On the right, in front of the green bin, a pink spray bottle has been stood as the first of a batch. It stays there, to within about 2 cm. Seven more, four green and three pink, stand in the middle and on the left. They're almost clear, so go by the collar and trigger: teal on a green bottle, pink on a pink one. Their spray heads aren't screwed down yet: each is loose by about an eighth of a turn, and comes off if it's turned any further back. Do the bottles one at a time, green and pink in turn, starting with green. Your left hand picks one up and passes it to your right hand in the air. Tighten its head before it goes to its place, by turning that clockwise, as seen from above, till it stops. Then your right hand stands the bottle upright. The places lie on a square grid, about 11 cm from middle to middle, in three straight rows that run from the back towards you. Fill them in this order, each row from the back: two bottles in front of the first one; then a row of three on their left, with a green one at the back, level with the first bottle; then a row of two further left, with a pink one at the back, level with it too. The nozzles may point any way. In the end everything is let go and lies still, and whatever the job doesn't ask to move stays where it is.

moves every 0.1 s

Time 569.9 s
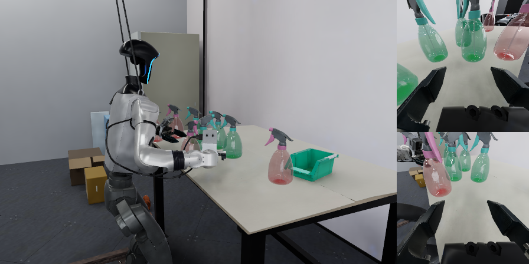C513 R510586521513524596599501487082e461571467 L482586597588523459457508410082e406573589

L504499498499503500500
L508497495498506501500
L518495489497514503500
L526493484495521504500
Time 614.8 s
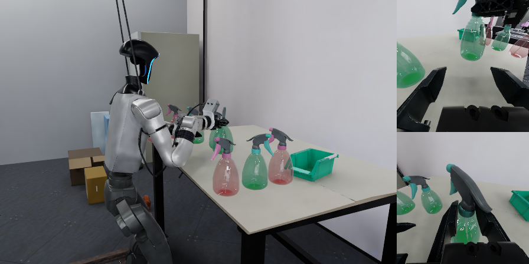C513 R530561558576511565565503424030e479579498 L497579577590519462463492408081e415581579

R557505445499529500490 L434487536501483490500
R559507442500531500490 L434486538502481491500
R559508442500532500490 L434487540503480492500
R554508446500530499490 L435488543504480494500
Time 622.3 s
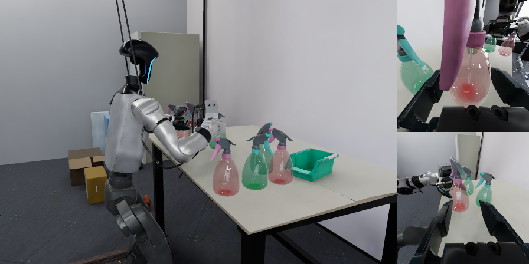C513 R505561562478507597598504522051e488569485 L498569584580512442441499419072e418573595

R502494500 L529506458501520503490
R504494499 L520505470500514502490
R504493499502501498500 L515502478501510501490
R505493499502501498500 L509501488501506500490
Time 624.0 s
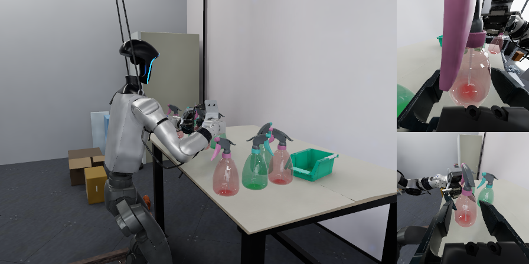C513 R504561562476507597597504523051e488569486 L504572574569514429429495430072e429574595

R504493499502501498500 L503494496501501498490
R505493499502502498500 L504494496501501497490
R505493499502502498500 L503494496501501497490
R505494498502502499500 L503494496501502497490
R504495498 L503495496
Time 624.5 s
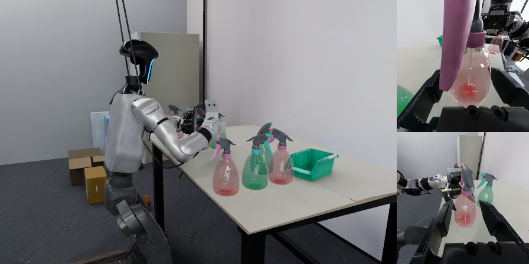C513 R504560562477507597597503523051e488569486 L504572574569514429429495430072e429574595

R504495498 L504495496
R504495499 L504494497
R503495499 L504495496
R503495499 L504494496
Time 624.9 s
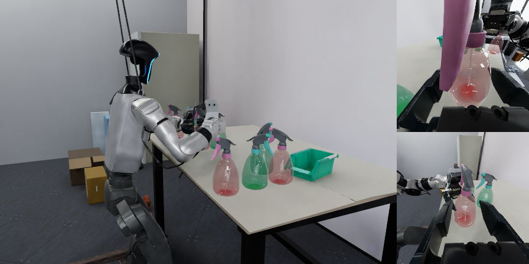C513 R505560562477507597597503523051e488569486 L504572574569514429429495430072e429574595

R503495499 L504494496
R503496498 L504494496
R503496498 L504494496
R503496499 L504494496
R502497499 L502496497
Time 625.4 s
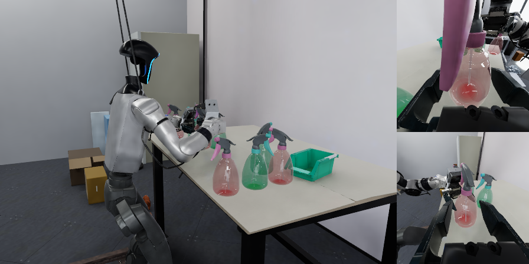C513 R505560562477506597597503523051e488569486 L505571574569513429428497430072e429574595

R502497499 L501498498
R502497499 L501499498
R502497499 L501499498
R502498504
R501499510
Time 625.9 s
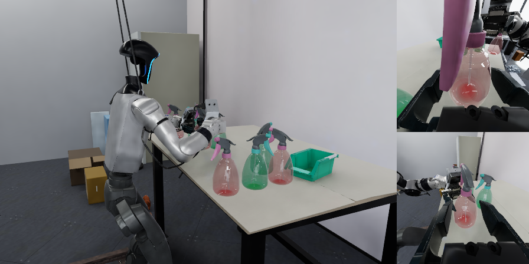C513 R505559563478506597597503522051e488569487 L505571574568514428428497431072e430574595

R498501523
R496504532500500499500
R495505532
R496506527
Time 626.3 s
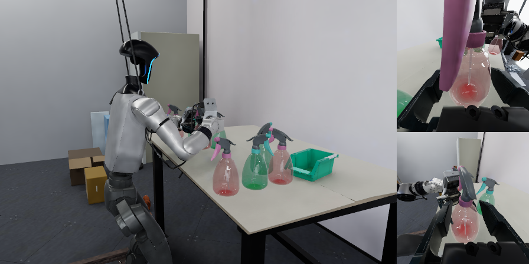C513 R504560573477504597597502522051e490570493 L505571573568513428428497431072e430574595

R496504519
R497503514
R498502508499500499460
R499501504499500499460
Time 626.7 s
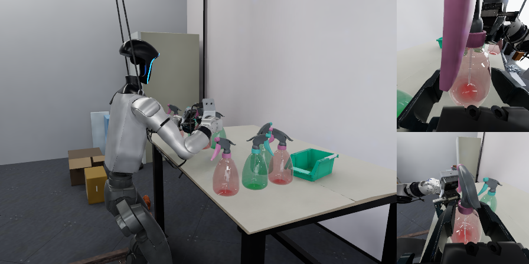C513 R503560577478505597597502522034e490570497 L505571573568513428428498431072e430574595

R500500502499500499462
R500500502499500499470
R500500502500500499470
R500500502500500499470
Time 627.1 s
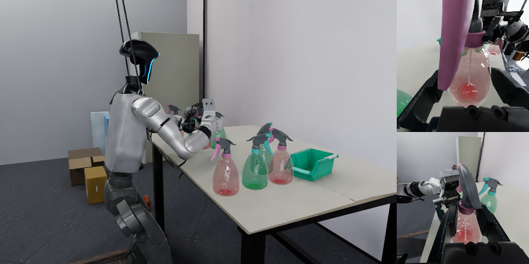C513 R503561577478505597597502522030e491570497 L505571573569513429428498431072e430574595

hold
hold
R500499502500504499490 L499500500500496500490
R501498502500509499490 L499501500500491500490
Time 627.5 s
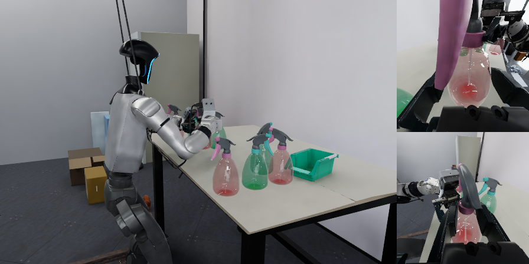C513 R503561577480506598598502520030e490570497 L505571574571514431430498428072e429574595

R501498501500515500490 L499501500500485500490
R502497501500518500490 L500500500500482500490
R503496501501519499490 L500499501500481501490
R503496500501519499490 L500499501500482501490
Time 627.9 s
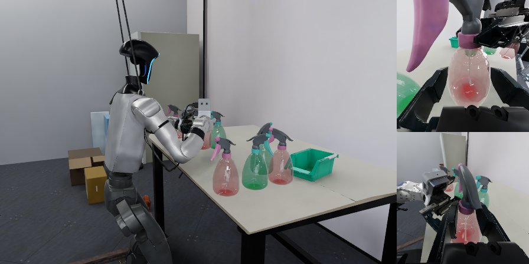C513 R503561577500506600600502500030e486574496 L506571574584513447447497415071e424577591

R503497500501517499490 L500501501500484501490
R502498500500515500490 L500502501501485501490
R502498500500512499490 L500502502501488501490
R501499499500510499490 L500503501501490501490
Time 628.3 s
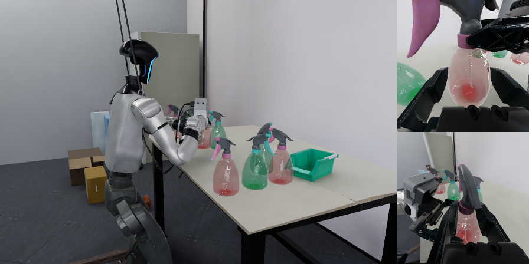C513 R504560577516506598599502483030e483576497 L506570574591513460460498408070e421579588

R501500499500508499490 L499505501500492502490
R501501500500507500490 L499505501500493502490
R501501500500506500490 L499505501500493502490
R502501500500506499490 L500506502500494502490
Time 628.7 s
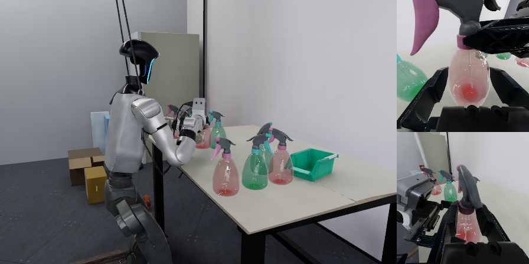C513 R504560577524506597597502476030e482577497 L506570574593512466467497406070e421580586

R501501500500504499490 L499506502500496502490
L499506502501497502490
L499506502501498502490
L499506502500498502490
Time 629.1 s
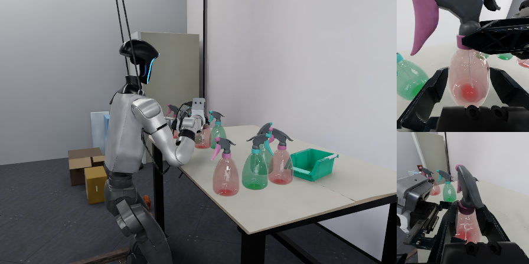C513 R504560577525506597597501475030e481578498 L506570574594512468468498405069e420580585

L499506501
L499506502
L499506502
L499506502
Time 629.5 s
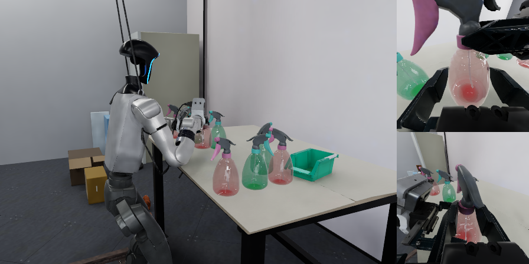C513 R504560577526506596596501474029e481578498 L506570574594512468468498405069e420580585

L499506501
L499506501
L499506502
L499506502
L499506501
L499506501
L499506502
L499506501
L499506501
L500506501
L499506502
L499505501
L499505502
L499506502
L499505502
L499505501
L499506502
R500500500500501500490 L499505502500497502490
R500500500500503500490 L499505502500496502490
R500500500500504500490 L499506502500495502490
R501500500500504500490 L500506502501495502490
L500506502501496502490
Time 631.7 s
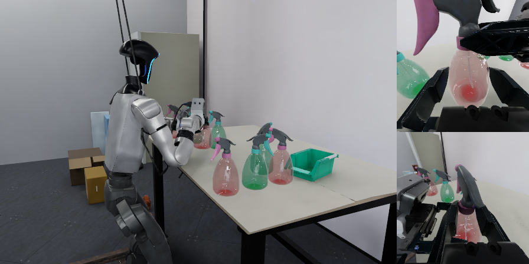C513 R505560577530506595595501470029e480579498 L506570574595512471471498404068e420581584

L499507502500497503490
L499507502500497503490
L499507502500497503490
L499507503500498502490
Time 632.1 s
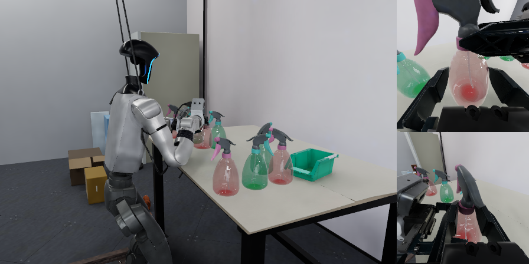C513 R505560577531506595595501469029e480579498 L506570574595512472472498404067e420581584

L499507502
L499507503
L499507503500498503490
L499507502500498503490
L499507502500498503490
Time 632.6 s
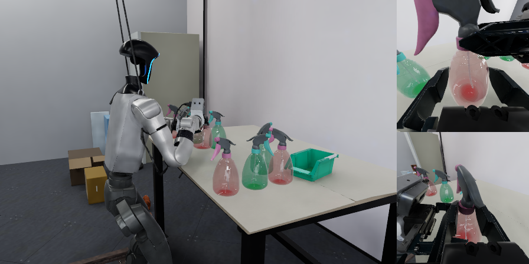C513 R505560577531506595595501469029e480579498 L506570574595512472472498404067e420581584

L499507503500498502490
L499507502
L499507502
L500507502500498503490
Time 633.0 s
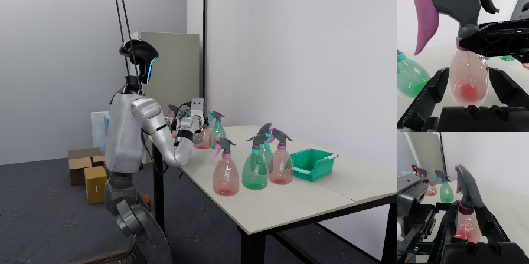C513 R505560577531506595595501469029e480579498 L506569574595512472472498404067e420581584

L500507502500498503490
L500507502500498503490
L499507502500498503490
L499507502
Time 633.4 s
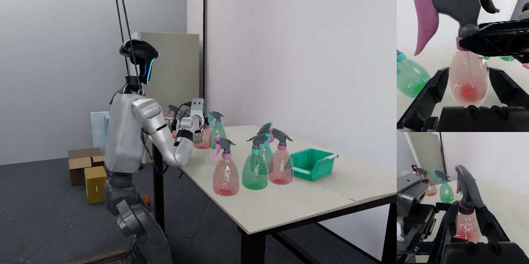C513 R505560577531506595595501469029e480579498 L506569574595512473473498404067e420581584

L499507502
L499507502
L500507502
L500507502
L500507502
L500507502
L500507502
L499507502500499502516
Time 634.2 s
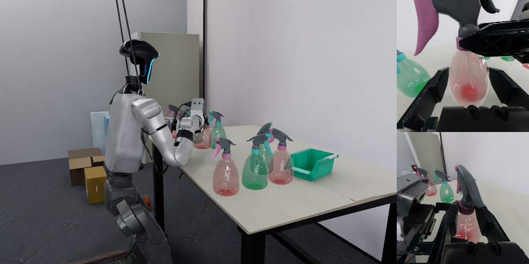C513 R505560577531506595595501469029e480579498 L506570574595513473473498404068e420581584

L499507502500499502516
L500506502500499502513
L500502501
hold
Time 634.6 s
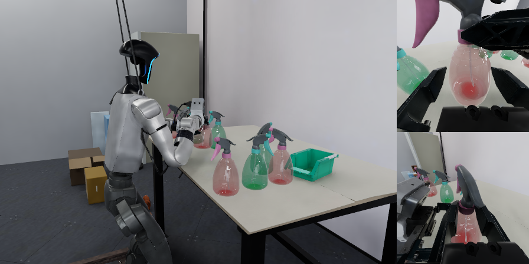C513 R505560577531506595595501469029e480579498 L506571575595514474474497404081e419581584

hold
hold
L493501502
L487500504
R504501493500502500490 L474498510
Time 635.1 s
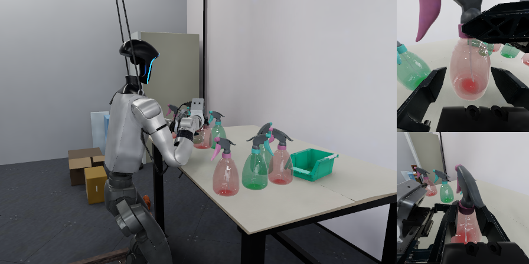C513 R505560577531506595595501469029e480579498 L503573576595516474474497403081e416580583

R508501487501503500490 L465495514500499498500
R519503469502509500490 L465497526500496497500
R527503456504513499490 L471496536500494495500
R534501443504517498490 L480501555500489495500
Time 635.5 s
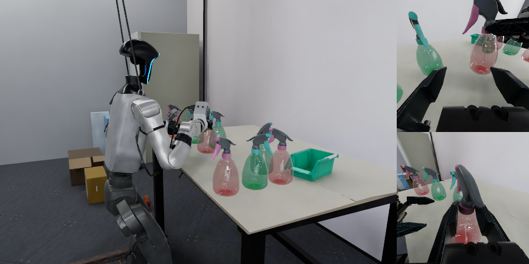C513 R512563566542506591591502458029e475580490 L492573586597514480480497402081e405577581

R537498438505519497490 L484508568500484497500
R539496433503521498490 L487511576500480498500
R538496432503522499490 L487512578500479499500
R536498430502523499490 L488511577500479500500
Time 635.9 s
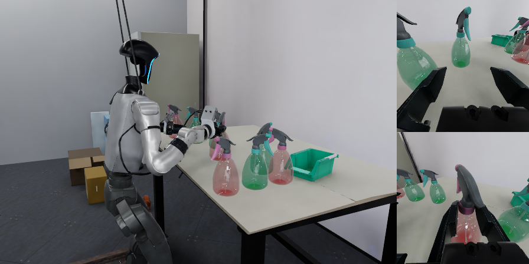C513 R524564543564503577577502436029e467579479 L488578610599513501502497400081e406577583

R534501430501523499490 L487511575500479501500
R531505435501522499490 L488510565501481501500
R527507442501520499490 L489509555501484501500
R520511455501516499490 L491506539501488501500
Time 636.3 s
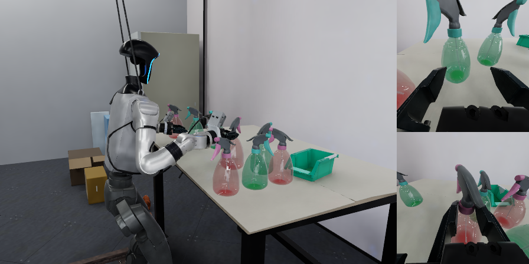C513 R534566522580502559559504420029e460578475 L486582631597514521521496402081e411577587

R515514465499513499490 L493503527501492501500
R509514478499508499490 L495500515501496500500
R505514486499504500490 L497497509
R502510493 L497496505
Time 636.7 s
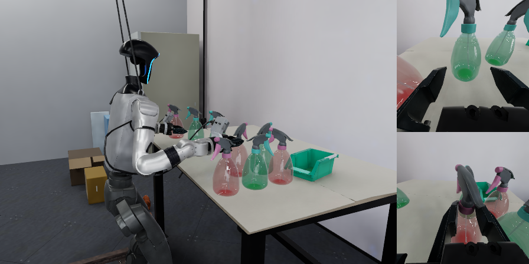C513 R537570515585501552552504415029e457579475 L485583635596514525526495404081e412577588

R501506496 L498496503
R499504498 L498496503
R499503498 L498496503
R499503498 L498496503
R499503498 L498496503
R499503498 L498496503
R499503498 L498496503
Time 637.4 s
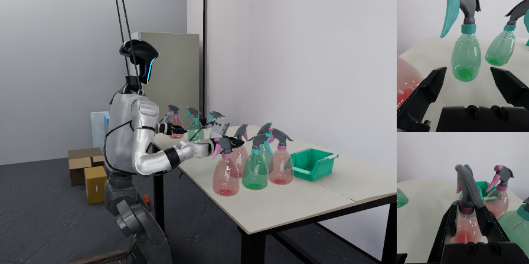C513 R537570515585501552552504415029e457579476 L485583635596514525526496404081e412577588

R499503498 L498496503
R499503498 L498497502
R500502499 L499498501
hold
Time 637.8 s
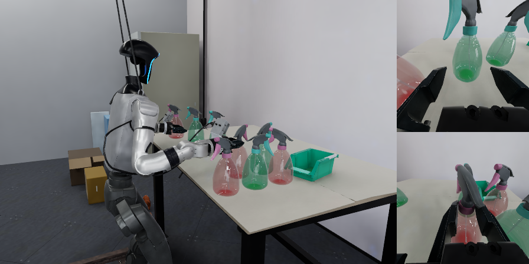C513 R537571515586502552552504414029e457579475 L484582636596514526526497404081e412577588

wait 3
R500499499499500500523 L505499502
R500498499499500500523 L511500503
R500498499500501500519 L524502506500500501500
L534505507
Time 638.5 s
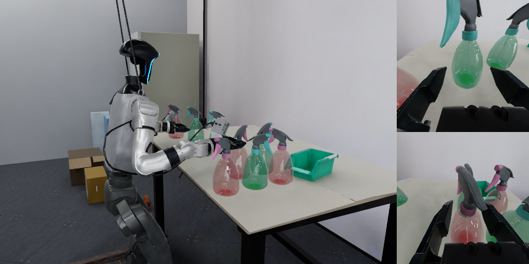C513 R537571515586502552552503414051e457578475 L490581637596512525526497403081e416577590

R495499497 L534506507499500503500
R491500494 L528508506499500503500
R481498489500499500500 L519508504499500503500
R474496486 L515506503
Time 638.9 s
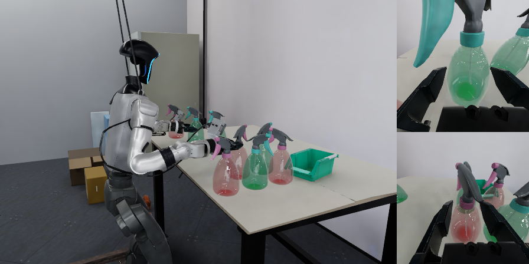C513 R533572512586504551551501414051e452577473 L499582639596514526526497404081e425576593

R470493493502494500500 L508504501500500502460
R471491501502490500500 L505502500500500501460
R472490518501481500500 L503501499500501500460
R472491530500474500500 L503501499500501500460
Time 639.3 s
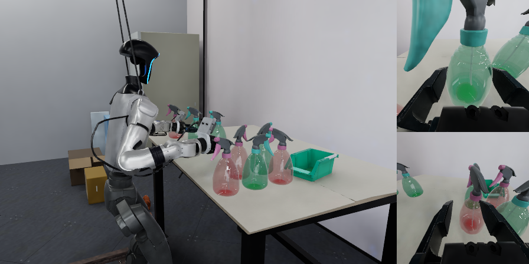C513 R523570514577504564564501423051e447574470 L500582640595514526527497404074e426575593

R474490541500469501500 L502495494500503500460
R475490547500466503500 L502490490500505501490
R477491550499465503500 L501485474500514501490
R478493549499466504500 L501482462500521499490
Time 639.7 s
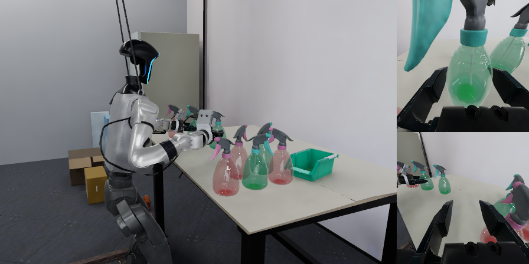C513 R515564531545504589589498455051e458572468 L499580636597516518518498402074e423575594

R479494548499466505500 L500484444499529499490
R480494548498466505500 L501485433499534498490
R482496546498468505500 L502487426499537498490
R483497543497470505500 L503489425499538498490
